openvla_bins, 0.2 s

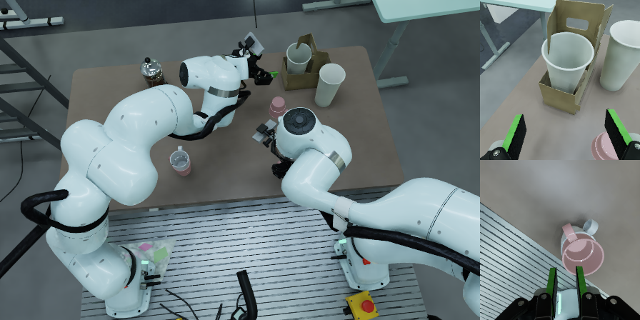R 150 21 1061, 6 30 95, 65 -74 19, 25. L 98 -324 1179, 75 -25 62, 54 76 -35, 89. Camera 1131, -2 -40 -92

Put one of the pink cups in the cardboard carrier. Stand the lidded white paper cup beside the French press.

128 128 128 127 128 128 73 134 126 130 131 132 126 255
